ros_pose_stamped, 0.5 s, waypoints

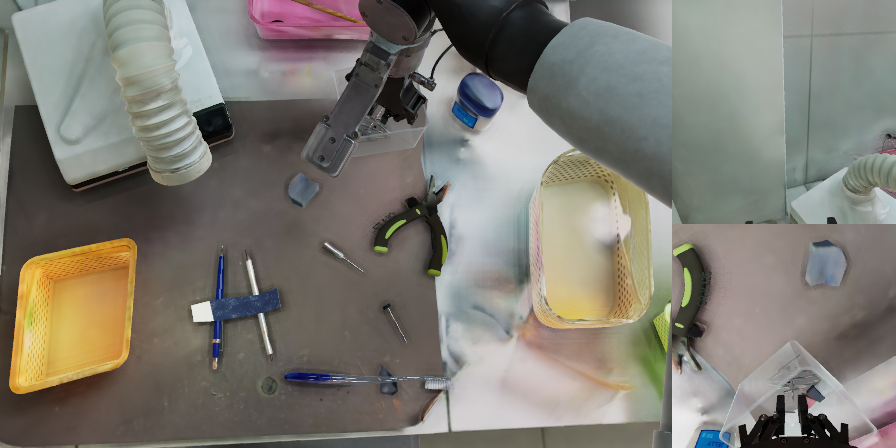R 515 -129 38, -1 -1 -100, 57 82 -1, 13. L 464 340 239, 93 -24 -29, -25 -97 0, 71. Camera 156 -12 856, 26 -7 -96, -5 -100 6
right_pose: {position: {x: 0.5149, y: -0.1288, z: 0.0380}, orientation: {x: -0.301, y: -0.954, z: 0.004, w: 0.002}}
right_gripper: {position: 0.0125}
left_pose: {position: {x: 0.4644, y: 0.3397, z: 0.2393}, orientation: {x: 0.797, y: -0.101, z: 0.591, w: 0.075}}
left_gripper: {position: 0.0706}

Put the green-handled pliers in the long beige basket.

right_pose: {position: {x: 0.4749, y: -0.1559, z: 0.0910}, orientation: {x: -0.275, y: -0.961, z: 0.000, w: 0.002}}
right_gripper: {position: 0.0336}
